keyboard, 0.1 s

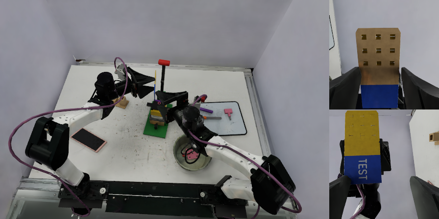R -11 667 467, -46 9 88, 5 100 -7, 83. L -49 643 538, 87 2 50, 1 -100 2, 56. Camera 935, 1 84 54, 100 -1 0

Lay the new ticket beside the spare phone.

R> a2 w2 L> x42
